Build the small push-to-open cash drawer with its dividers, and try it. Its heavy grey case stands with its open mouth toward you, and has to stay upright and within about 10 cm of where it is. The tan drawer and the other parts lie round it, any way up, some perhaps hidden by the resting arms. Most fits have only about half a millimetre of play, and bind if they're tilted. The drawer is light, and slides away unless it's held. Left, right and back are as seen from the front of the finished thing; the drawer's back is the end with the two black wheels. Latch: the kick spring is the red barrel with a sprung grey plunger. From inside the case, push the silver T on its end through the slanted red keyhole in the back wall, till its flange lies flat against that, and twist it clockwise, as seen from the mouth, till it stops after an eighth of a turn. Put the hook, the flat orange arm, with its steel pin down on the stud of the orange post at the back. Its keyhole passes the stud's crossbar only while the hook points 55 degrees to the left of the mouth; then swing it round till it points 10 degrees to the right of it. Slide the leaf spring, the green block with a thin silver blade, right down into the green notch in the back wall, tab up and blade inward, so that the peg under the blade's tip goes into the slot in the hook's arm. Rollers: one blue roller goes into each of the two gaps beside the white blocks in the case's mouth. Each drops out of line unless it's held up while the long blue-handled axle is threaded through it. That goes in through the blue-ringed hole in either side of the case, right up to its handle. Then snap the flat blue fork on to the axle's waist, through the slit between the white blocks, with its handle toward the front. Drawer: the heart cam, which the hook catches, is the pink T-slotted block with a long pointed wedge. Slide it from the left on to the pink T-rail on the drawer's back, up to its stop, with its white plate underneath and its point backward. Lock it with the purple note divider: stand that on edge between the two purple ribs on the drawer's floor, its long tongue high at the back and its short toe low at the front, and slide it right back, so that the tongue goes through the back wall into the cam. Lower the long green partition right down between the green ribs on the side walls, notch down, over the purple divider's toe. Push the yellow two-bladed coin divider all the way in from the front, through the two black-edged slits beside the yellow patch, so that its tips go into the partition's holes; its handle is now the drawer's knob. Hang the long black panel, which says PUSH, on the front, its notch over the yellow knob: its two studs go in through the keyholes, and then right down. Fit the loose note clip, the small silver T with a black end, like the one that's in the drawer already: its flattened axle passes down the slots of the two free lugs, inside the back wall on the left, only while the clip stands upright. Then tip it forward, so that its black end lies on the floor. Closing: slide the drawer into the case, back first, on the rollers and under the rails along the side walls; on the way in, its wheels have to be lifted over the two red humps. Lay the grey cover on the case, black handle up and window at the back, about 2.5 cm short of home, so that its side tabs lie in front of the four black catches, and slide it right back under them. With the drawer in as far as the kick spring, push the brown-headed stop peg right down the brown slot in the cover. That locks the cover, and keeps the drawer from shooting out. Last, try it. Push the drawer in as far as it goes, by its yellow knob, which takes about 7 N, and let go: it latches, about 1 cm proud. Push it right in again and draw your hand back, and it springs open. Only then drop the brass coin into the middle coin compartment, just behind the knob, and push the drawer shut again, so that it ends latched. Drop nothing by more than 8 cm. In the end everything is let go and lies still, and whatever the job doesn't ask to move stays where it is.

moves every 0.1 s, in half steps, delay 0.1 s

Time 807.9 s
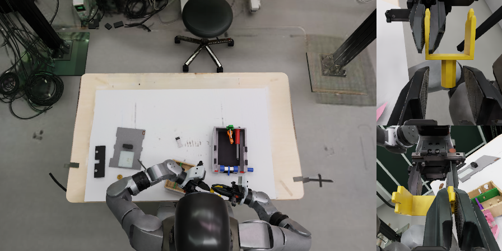C572 R524741273404494529522552582004e584712234 L524745266581536454478447418033e448714264

L500500500498500500466
L500498500498500500479
L500498500498500500487
L500498498500500500487
L500498500500500500487
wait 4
R500500500500500500514
R500500500500500500509
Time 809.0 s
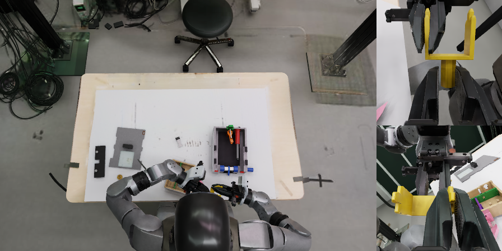C572 R524741273404494529522552582005e584712234 L524745266581536454478446419014e449714264

R500500500500500500506
hold
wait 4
R514502495
R528502493
R536504492
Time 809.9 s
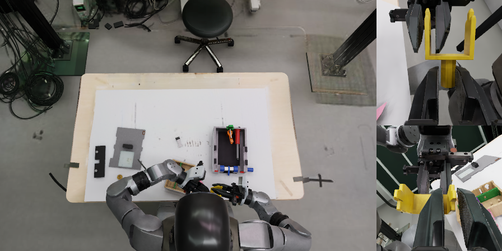C572 R524741272404494528521552583013e584711234 L524745266581536454478446419014e449714264

R534504496
R528502497
R518502499
R518502499
R518502497
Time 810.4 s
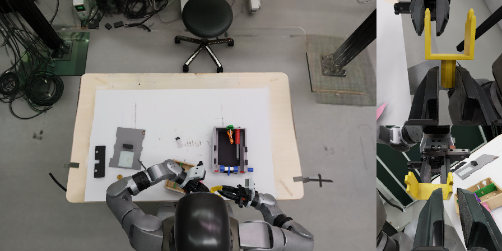C572 R529741271404494528521552583013e585710233 L524745266581536454478446419014e449714264

R522504497
R522504499
R520504499
R512502499
R508502502
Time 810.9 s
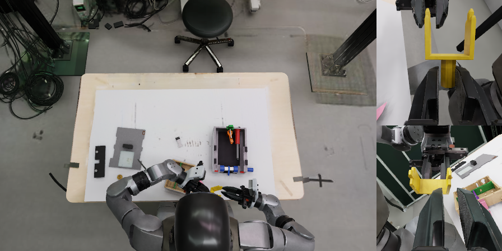C572 R532742270404493528520552583013e586709232 L524745266581536454478446419014e449714264

R506502502
R506502502
R506502502
R506502502
R506502502
R504502502
hold
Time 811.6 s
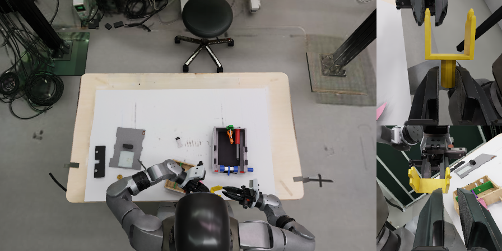C572 R533742270404494528521552583013e586709232 L524745266581536454478446419014e448713265

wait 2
R506500496504498494500 L473508513508502508490
R510500494508494490500 L447514527519506517490
R510500494507492488500 L443514527521506517490
R486500499511488483500 L445516525521510515490
R466500504515486479500 L439522527523510517490
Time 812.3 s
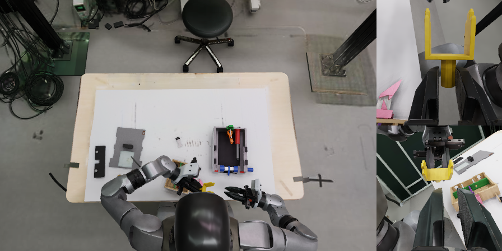C572 R535742270404499527523549584013e587707233 L516746270577546456480452415014e445709265

R460498504515484481500 L443522529523508517490
R458508502513484479500 L441528527523508519490
R456514502515484477500 L437532531523508519490
R460516500513484479500 L439530531523506519490
R460520500513484477500 L437532531523508519490
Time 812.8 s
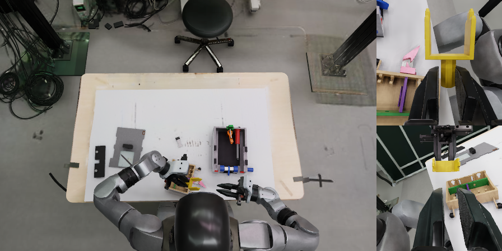C572 R528743272402512518521535591013e588706237 L503751276568562461480464409014e441705264

R458524502515484477500 L434534533525510521490
R460522502513484479500 L436534533523508519490
R458526502513484479500 L433536531523508519490
R458528504515484477500 L433538531523506519490
R460528502515484479500 L435538529521506519490
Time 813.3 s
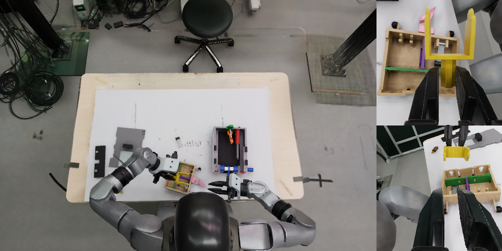C572 R520748274404527509516523596013e587708241 L491758283557576469478478405014e439702262

R474520499509490488500 L455528518513504515490
R478518499508492490500 L461524516511504514490
R478514503508492492500 L463524514509502512490
R478514503508492490500 L463524516511502512490
R480512503508492492500 L467522512508502510490
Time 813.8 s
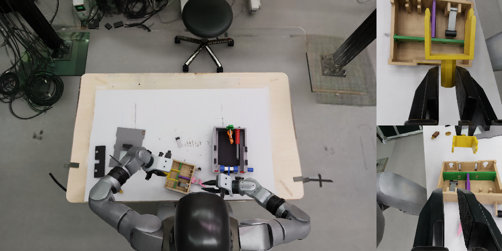C572 R515753274407536505511515598013e585710245 L482763287549584475476486404014e439702262

R482510501506494494500 L472518509506502510490
R482506503506494496500 L474516507504500508490
R488506503506496496500 L478514505504500506490
R488504503506496496500 L480514505504500506490
R488504503506496498500 L480514505504500506490
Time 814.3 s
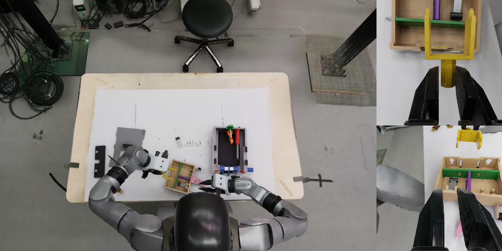C572 R513756274409541503509512599013e583712247 L478765289546586479475489404014e439703262

R486502503506496498500 L480514505504500508490
R486500503506496498500 L482512503502500506490
R490500502 L486510501
R490496502 L490508500
R490494502 L492506498
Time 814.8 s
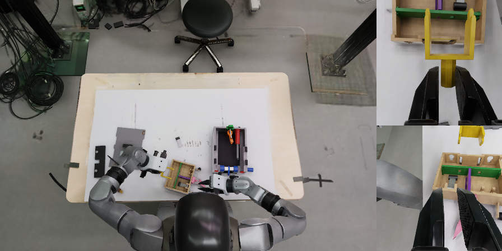C572 R512758274410544503508510599013e583712248 L477767290544588481475491404014e439703262

R490494502 L492506498
R492494502 L490506498
R492494502 L490506498
R492494502 L490506498
R492494502 L490506498
R492494502 L490506498
R494494500 L490506498
R496496500 L490506498
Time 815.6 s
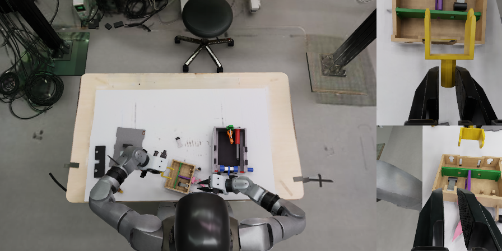C572 R511757275410543503507509599013e582713248 L477767290544588481474491404014e439703262

L490506498
L490506498
L494504498
L496502498
L496502498
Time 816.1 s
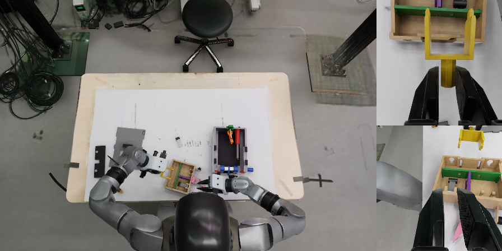C572 R511757275410543503507509599013e582713248 L476767290543588481475491404014e439703262

L496502498
L496502500
L496502500
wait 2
R486518503504496494487 L480516509506502506490
R476534505507492488487 L469528516510504510490
R476544505509490484500 L465534518513504511490
R488546505507492482500 L469530514512504509490
R494532502505496488500 L478520507508504506490
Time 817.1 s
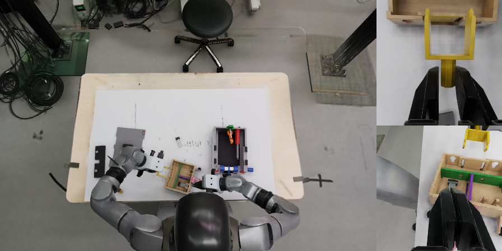C572 R507761275412548500502504600000e579716251 L471771292538591485474495404014e440704262

R494524500504498492500 L490516502
R490518500 L500516500
R488518501500498496500 L500516500
R492516502 L500514500
R494514502502500496500 L500512500
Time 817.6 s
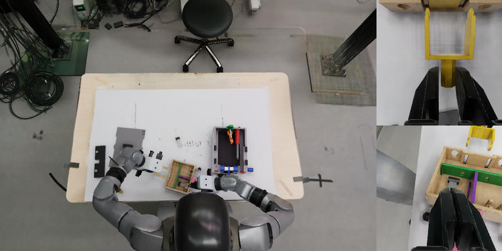C572 R504765275414551499500502600000e576718253 L469775293536592487472497404014e441706262

R494512500 L500512498
R492512500502500496500 L500512498
R492512500 L500512498
R496510502 L500508498
R500508502 L498504498
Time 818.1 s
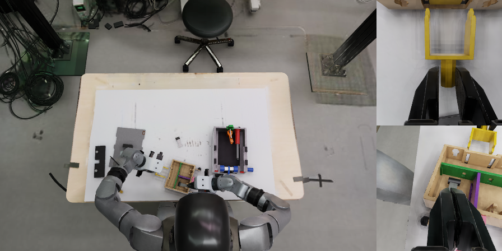C572 R502767275415553499499501600000e574719253 L470777293536592487472497404014e442707263

R502504502
hold
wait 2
R500510502
R500520502
R498518502
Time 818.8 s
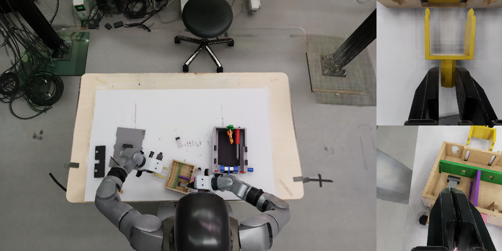C572 R502769276415553499500501600000e573720253 L469778293536592487472497404014e442707263

R500516500
R504514498
R506514498
R510518496
R514522493
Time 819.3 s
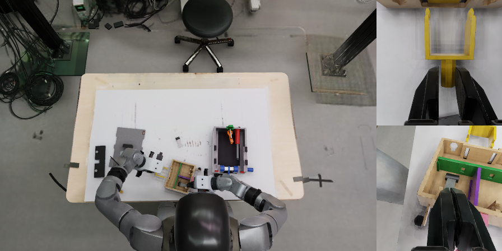C572 R501771276414551500499499600000e572721253 L469778293536592487472497404014e442707263

R518526491
R520526489498502494500
R518526489498502492500
R518524491496502490500
R518526491493502488500
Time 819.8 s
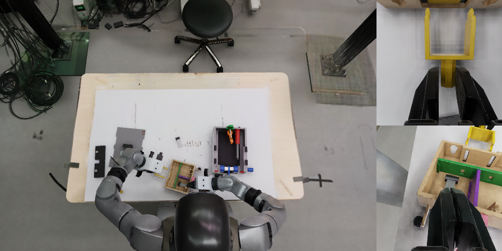C572 R501770276413548500499497600000e571722253 L469778293536592487472497404014e442708263

R516524489494502490500
R516524491494502490500
R516524491494502490500
R518526491493502488500
R516524491494502490500
R516524491494502490500
R518524491494502490500
R516524491494502490500
R516524491494502490500
R516524491494502490500
R516524491494502490500
R516524491496502490500
R516524491496502490500
R516524491494502490500
R516524491493502488500 L504502500
R516524491493502488500 L508506502
R518524491493502488500 L506506502502498500490
R518524491494502490500 L506508502
R518524491494502490500 L504506502
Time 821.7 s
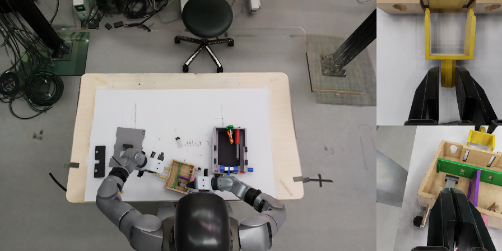C572 R501770276413548500499497600000e571722253 L471778293537592487472498404014e443708263

R518524491494502490500 L506506502
R518524491494502490500 L504504500
R518524491494502490500
R518524491494502490500
R516524491494502490500
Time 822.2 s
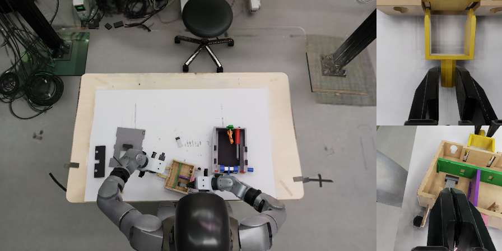C572 R501770276412548500499497600000e571722253 L472779293537592488473498404014e443709263

R516524493496502490500
R516524491494502490500
R516524491494502490500
R516524491493502488500
R516524491494502490500
R518524491493502488500
R518524491493502488500
R518524491493502488500
R518524491494502490500
R518524491494502490500
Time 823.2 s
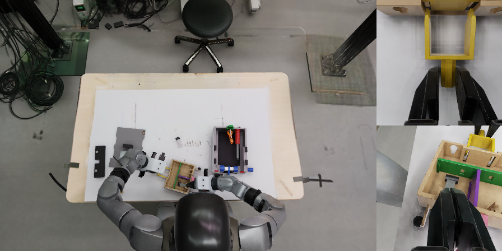C572 R501770276413549500499497600000e571722253 L472779293537592488473498404014e443709263

R518524493494502490500
R518524491494502490500
R518524491494502490500
R516524491494502490500
R518524491494502490500
